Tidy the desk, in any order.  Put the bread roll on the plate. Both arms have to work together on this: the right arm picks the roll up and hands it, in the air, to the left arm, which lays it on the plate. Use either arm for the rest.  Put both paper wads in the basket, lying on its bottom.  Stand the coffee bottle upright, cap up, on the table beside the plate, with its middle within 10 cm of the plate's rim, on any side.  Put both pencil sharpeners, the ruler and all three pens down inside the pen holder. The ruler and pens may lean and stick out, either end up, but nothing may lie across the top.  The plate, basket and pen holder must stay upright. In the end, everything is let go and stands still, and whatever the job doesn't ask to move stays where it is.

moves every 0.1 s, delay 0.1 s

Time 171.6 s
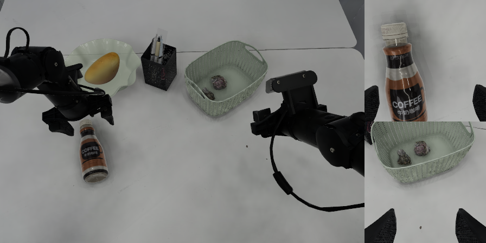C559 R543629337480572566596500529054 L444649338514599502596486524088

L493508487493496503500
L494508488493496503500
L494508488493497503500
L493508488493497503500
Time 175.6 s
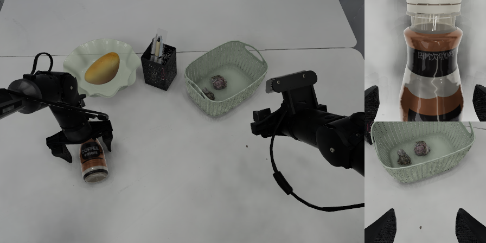C559 R543629337480572566596500529054 L439667329506598483594500533088

L500500500500500500460
L500500500500500500460
L500500500500500500471
L500500500500500500489
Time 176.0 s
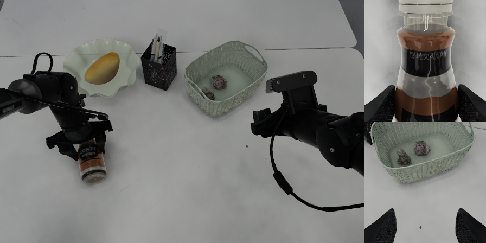C559 R543629337480572566596500529054 L439667329506598483594500533056

L500500500500500500490
L500500500500500500490
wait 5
L500487501
L500475502
L503468507505500498490
L506464512511501495490
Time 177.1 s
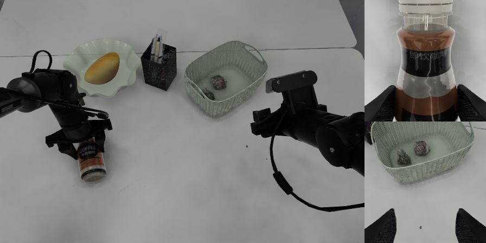C559 R543629337480572566596500529054 L440664329506598483595499533055

L510472516517501492490
L513481518521502491490
L515488519524502491490
L515490521525502491490
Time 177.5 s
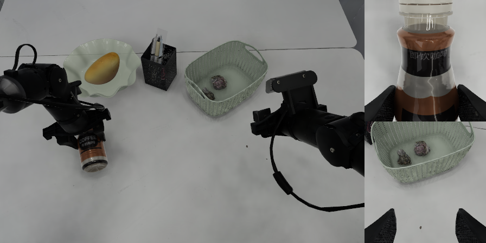C559 R543629337480572566596500529054 L442657333513599499595488530055

L517490522526503492490
L518489523526503494490
L519488523526503495490
L519487523527503496490
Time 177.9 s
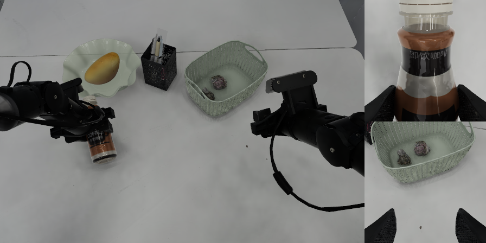C559 R543629337480572566596500529054 L447656339521595525594474522055

L518486524527503498490
L518485525527502499490
L518484525527502501490
L518484525528502502490
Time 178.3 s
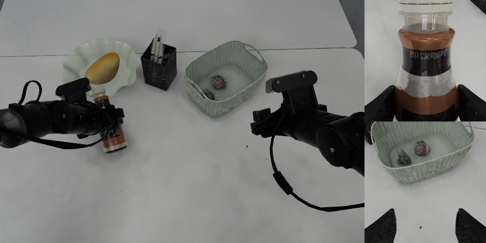C559 R543629337480572566596500529054 L453655346524584548594467511055

L518485524527501504490
L516487524526501506490
L514490523525499508490
L514490522525499509490
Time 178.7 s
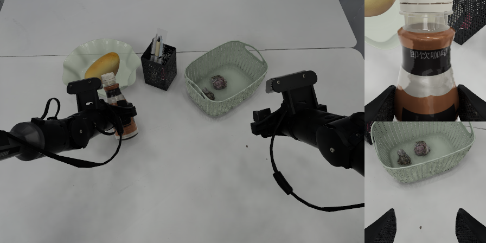C559 R543629337480572566596500529054 L459651354522568570595470499055

L514489521524498510490
L513489520524497510490
L512488520524496511490
L513485522524496511490
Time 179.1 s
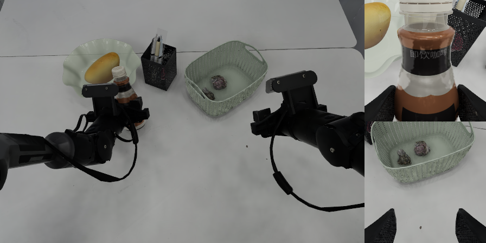C559 R543629337480572566596500529054 L464651359515550585598483493055

L513485522524495510490
L513486520524494510490
L508488514517495506490
L505495509512496504490
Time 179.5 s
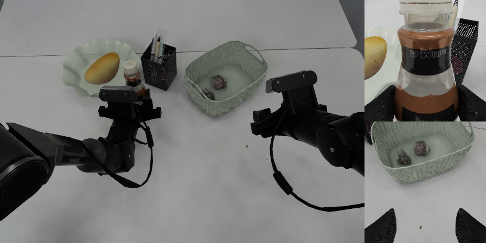C559 R543629337480572566596500529054 L468650365506530595600496495055

L502500506507497501490
L503502505506498501490
L503502504505499500490
L503500504505499500490
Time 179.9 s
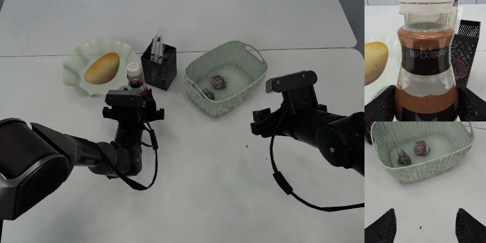C559 R543629337480572566596500529054 L468652367503524597600501497055

L503500504505499499490
L504500504505499499490
L504500503504499499490
L504499502503500499490
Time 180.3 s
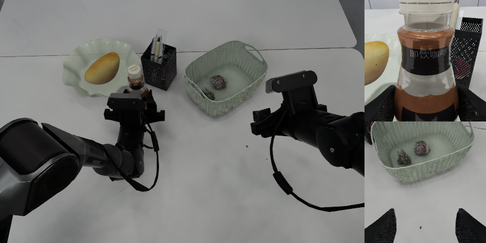C559 R543629337480572566596500529054 L468654368501521598600502498055

L504498502
L503498502
L503499501
L503499501
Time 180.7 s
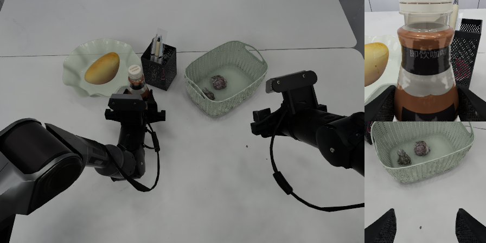C559 R543629337480572566596500529054 L468654368501520598600502498055

L503498501
L502499501
L502499500
hold
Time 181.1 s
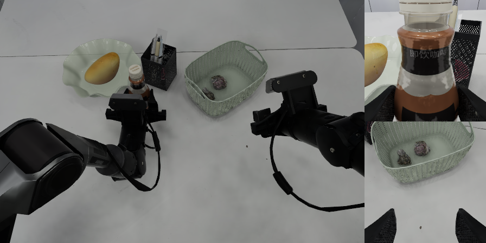C559 R543629337480572566596500529054 L469654368501519598600501498055

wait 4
L500499500500500500532
L500499500500500500532
L500499500500500500521
hold
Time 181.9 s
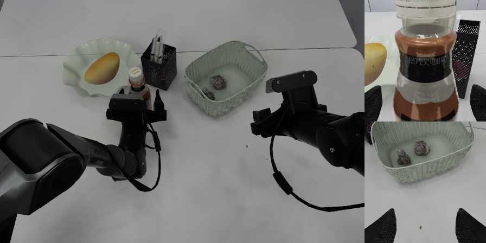C559 R543629337480572566596500529054 L469654368502519598600501498084

hold
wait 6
L499487485499500501500
L499473471499500502500
L498464463
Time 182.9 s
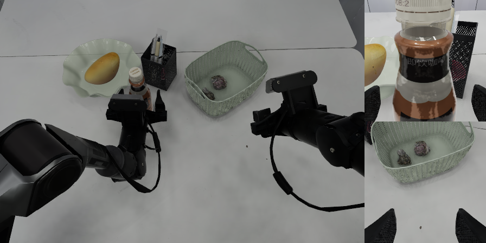C559 R543629337480572566596500529054 L470651366502519598600501497086

L496463464
L495469470
L495474476
L496481481
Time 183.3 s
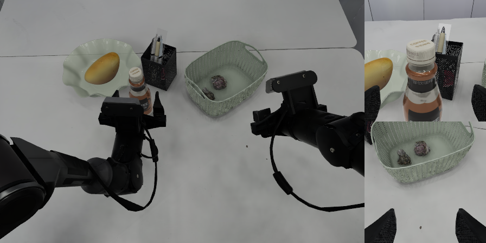C559 R543629337480572566596500529054 L470638355503518598600502497086

L496485485499499500500
L496489488
L496492490
L497497493
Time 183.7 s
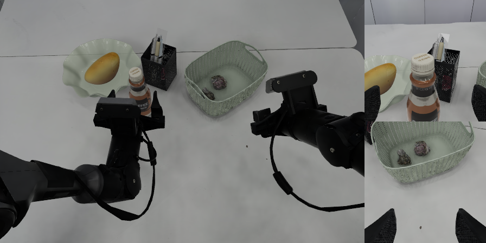C559 R543629337480572566596500529054 L470632351502518598600501498086

L497500496
L497502497
L497502498
L497502498
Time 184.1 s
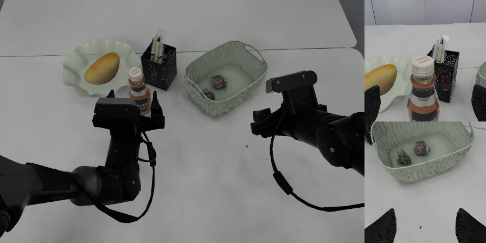C559 R543629337480572566596500529054 L470631350502518598600501498086

L497502497
L497502498
L498501499
hold
hold
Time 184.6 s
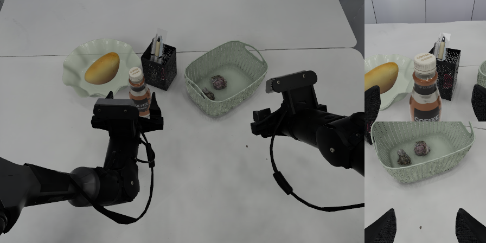C559 R543629337480572566596500529054 L469632349502519598600502498086

hold
hold
hold
hold
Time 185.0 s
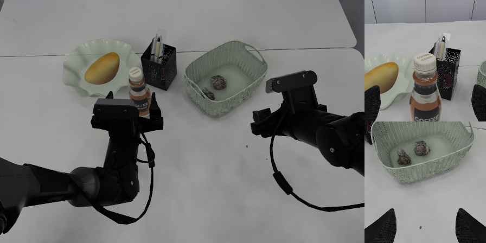C559 R543629337480572566596500529054 L469632349502519598600502498086

hold
hold
hold
hold
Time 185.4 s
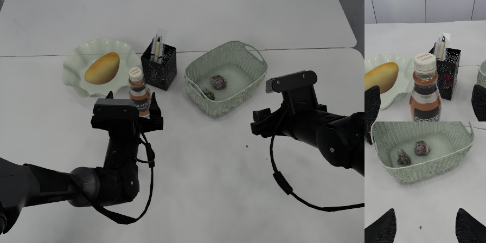C559 R543629337480572566596500529054 L469632349502519598600502498086

hold
hold
hold
hold
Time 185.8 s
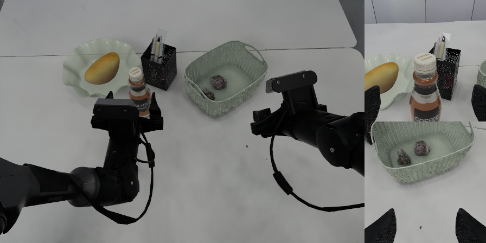C559 R543629337480572566596500529054 L469632349502519598600502498086

done
